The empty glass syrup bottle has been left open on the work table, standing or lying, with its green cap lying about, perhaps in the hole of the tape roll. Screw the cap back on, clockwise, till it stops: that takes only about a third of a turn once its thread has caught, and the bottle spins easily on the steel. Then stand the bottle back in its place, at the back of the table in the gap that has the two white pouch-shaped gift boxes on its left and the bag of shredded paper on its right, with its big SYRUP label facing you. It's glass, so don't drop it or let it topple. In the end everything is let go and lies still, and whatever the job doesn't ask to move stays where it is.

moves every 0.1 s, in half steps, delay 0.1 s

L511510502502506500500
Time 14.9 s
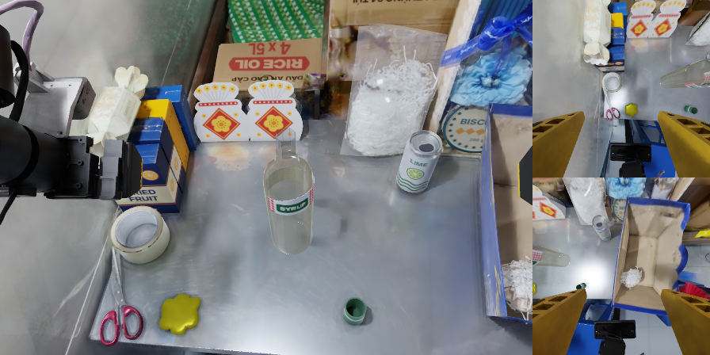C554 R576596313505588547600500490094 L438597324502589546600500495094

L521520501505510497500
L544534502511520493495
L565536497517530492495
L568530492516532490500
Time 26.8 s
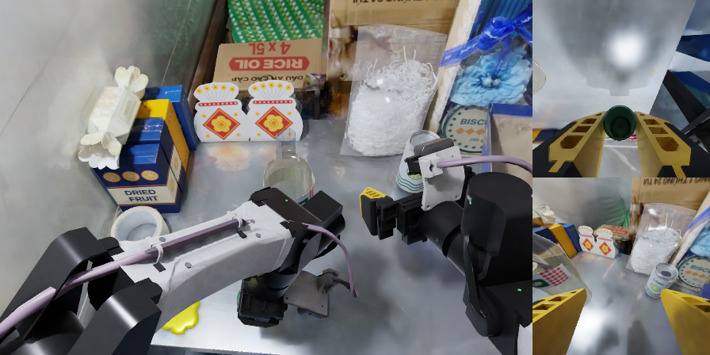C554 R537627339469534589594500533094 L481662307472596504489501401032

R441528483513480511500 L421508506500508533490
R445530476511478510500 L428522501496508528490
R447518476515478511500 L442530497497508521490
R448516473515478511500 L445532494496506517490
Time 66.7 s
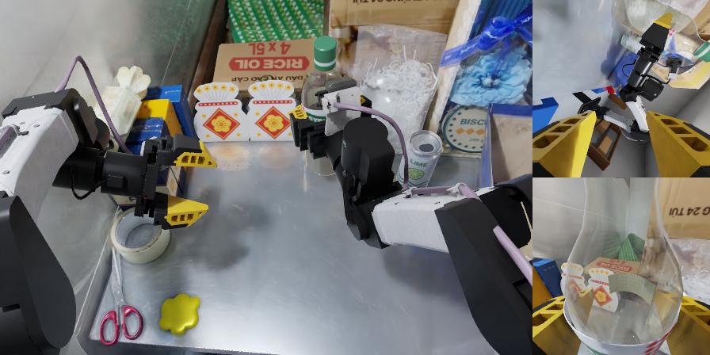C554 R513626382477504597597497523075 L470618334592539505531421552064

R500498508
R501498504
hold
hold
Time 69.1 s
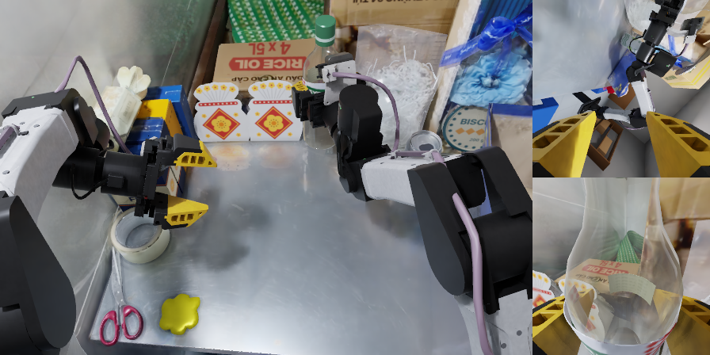C554 R515634405477506597597500523075 L470618334592539505531421552064

R498510500
R498508500
R500508500
R498508499
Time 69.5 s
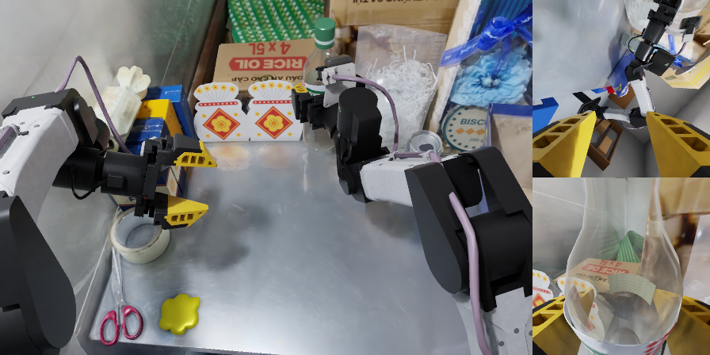C554 R515634405477505597597500523075 L470618334592539505531421552064

R498508499
R500508498
R500508498
R498510499
R500508498
R500508498
R500508498
R500508498
R500508498
R500508498
R500508498
R500508498
R500508498
R500508498
R500508498
R500506500
R500508500
R500508500
R500506500
R500506500
R500506500
R500506500
R500506500
R500506500498502500519
R500506500498502499519
R500506500498500500516
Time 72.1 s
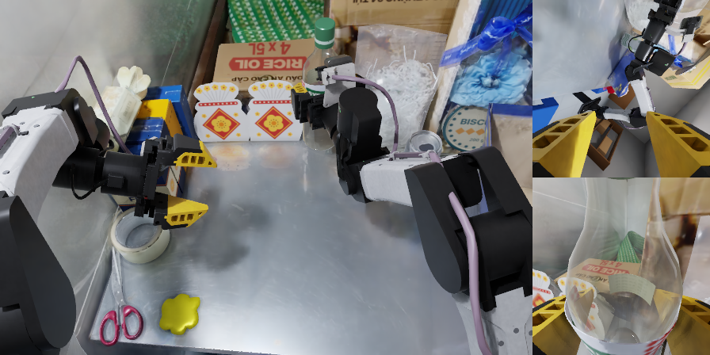C554 R515634405477505597597500524076 L470618334592539505531421552064

R500508500
R500508498
R500508498
R502506489
R504506481
R509504461
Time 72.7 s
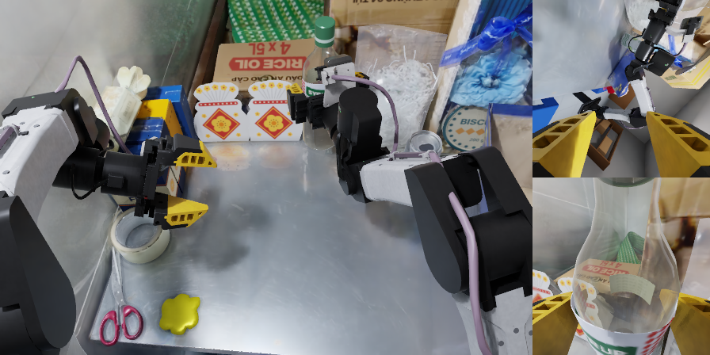C554 R515634405477504597597499524092 L470618334592539505531421552064

R513498443
R517476432
R516454430
R513450452505502503500
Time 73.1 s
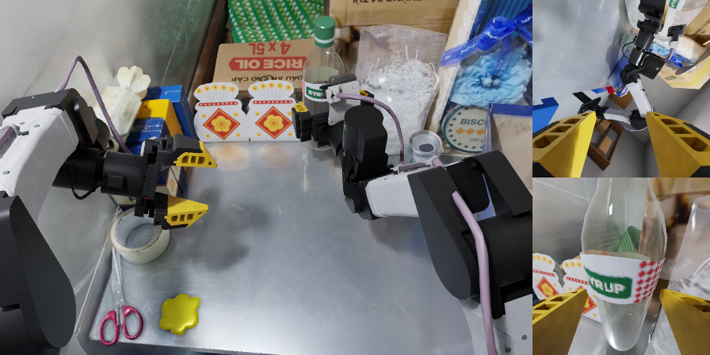C554 R517639397476508597597499524092 L470618334592539505531421552064

R512456456
R512462454
R513466452
R510462456
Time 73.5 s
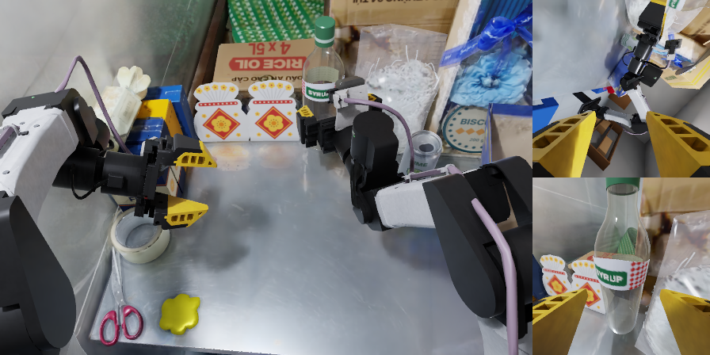C554 R519636391476508597597499524092 L470618334592539505531421552064

R508464463505502503500
R506470472
R504474474
R504474472
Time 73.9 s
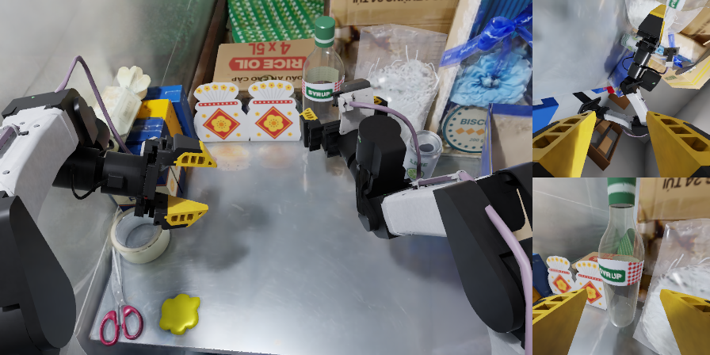C554 R520633387477508597597499524092 L470618334592539505531421552064

R505470470
R505468470
R503468470
R503474477
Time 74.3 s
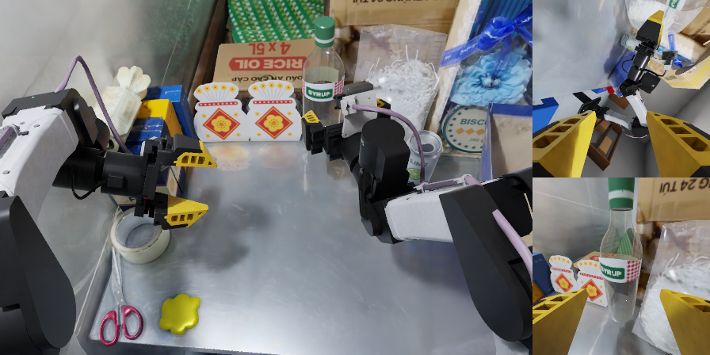C554 R521633385477508597597499523092 L470618334592539505531421552064

R502476481
R500480484
R500480484
R501478485
R501478485
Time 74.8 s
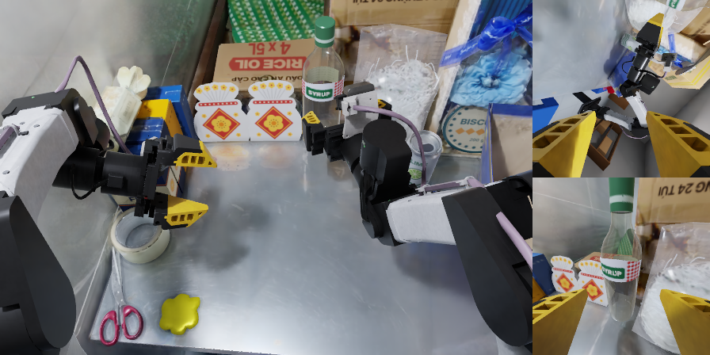C554 R521632384477508597597499523092 L470618334592539505531421552064

R502480489
R501488494
hold
R500504498
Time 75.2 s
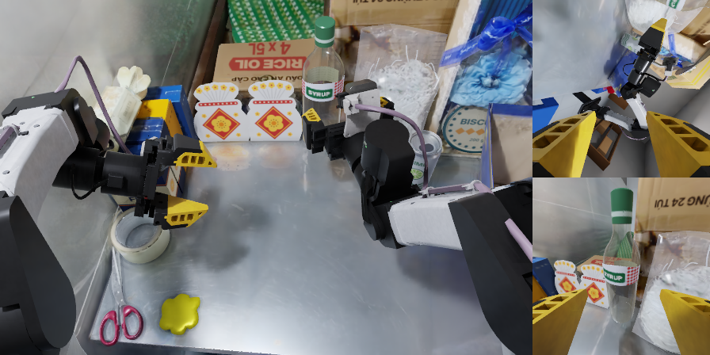C554 R521629382477506597597499523092 L470618334592539505531421552064

hold
hold
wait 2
L509502494
L518504490
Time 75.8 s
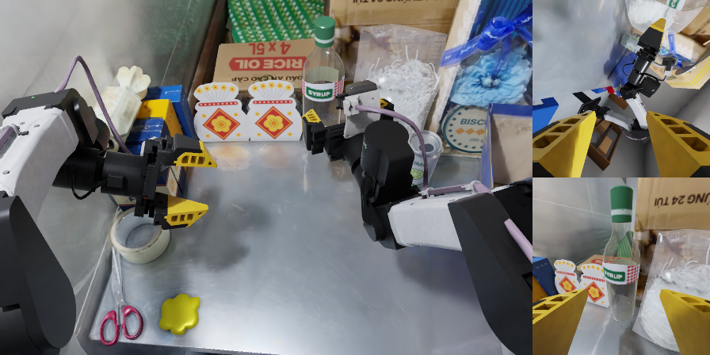C554 R521629382477506597597500523092 L470618334592539505531421552064

L528504481
L536494477
L533484476
L528482479
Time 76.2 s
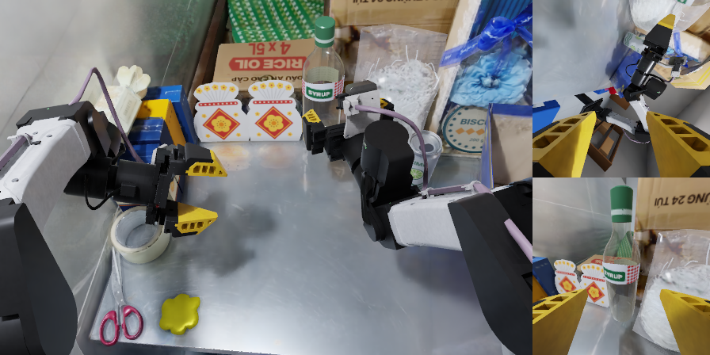C554 R521629382477506597597500523092 L474622332592540504532420551064

L523484482
L518484488
L518484488
L518484488
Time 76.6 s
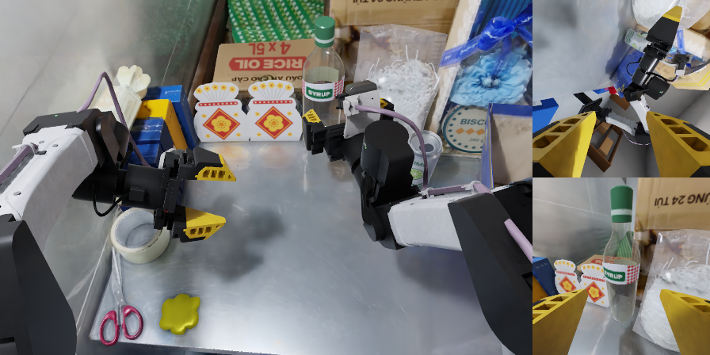C554 R521629382477506597597500523092 L476622330591541504532421552064

L521484485
L520482487
L514482489
L510482491
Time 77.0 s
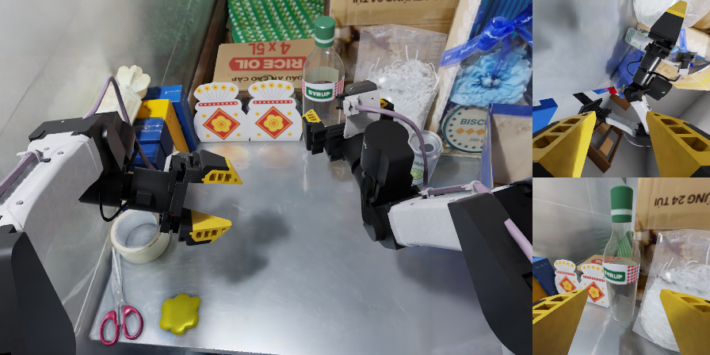C554 R521629382477506597597500523092 L478623329591541504533422553064

L507482494
L507480494
L507480494
L507480494
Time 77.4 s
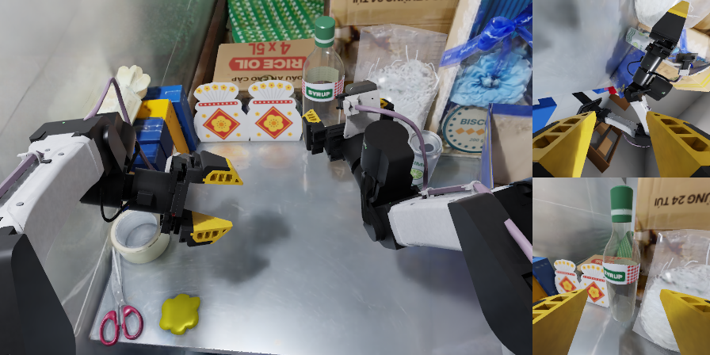C554 R521629382477506597597500523092 L479623329591541504532422554064

L507484494
L505490497
hold
hold
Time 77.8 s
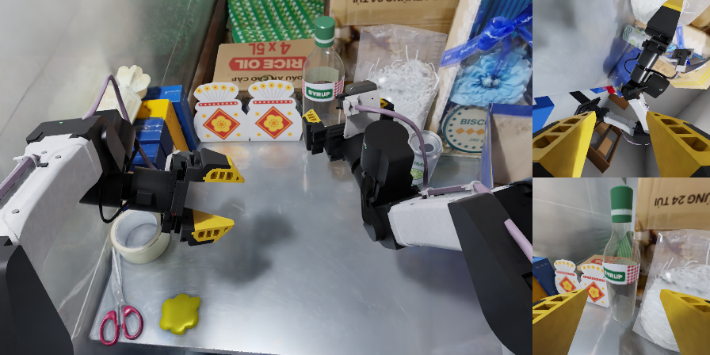C554 R521629382477506597597500523092 L479620328592539505531421553064

hold
hold
hold
hold
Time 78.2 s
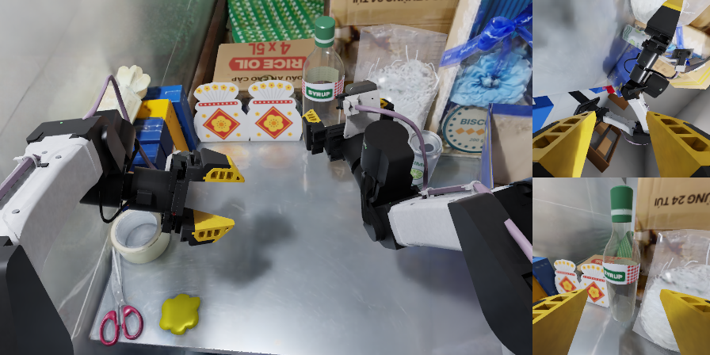C554 R521629382477506597597500523092 L480620328592539505531421553064

hold
hold
hold
hold
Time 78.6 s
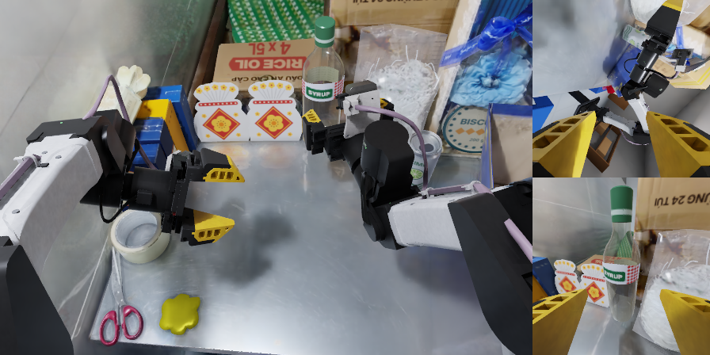C554 R521629382477506597597500523092 L480620328592539505531421553064

hold
hold
hold
hold
